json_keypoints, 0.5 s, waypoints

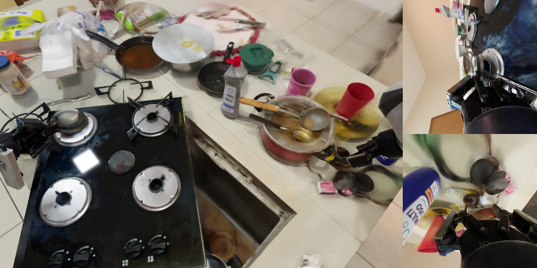R 538 -434 67, 25 28 -93, -61 79 7, 74. L 573 462 115, 77 -54 -34, -28 20 -94, 21. Camera 148 2 748, 55 2 -84, 4 -100 0
{"right": {"points": [507.8, -467.2, 178.1, 566.4, -470.6, 63.3, 508.6, -396.5, 70.3]}, "left": {"points": [481.2, 526.5, 155.7, 567.8, 465.7, 95.5, 579.1, 457.5, 133.7]}}

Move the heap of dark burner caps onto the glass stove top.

{"right": {"points": [520.7, -473.5, 176.0, 582.3, -482.7, 63.3, 520.9, -411.9, 62.9]}, "left": {"points": [481.0, 526.9, 155.5, 570.6, 464.0, 105.3, 576.1, 460.0, 124.1]}}
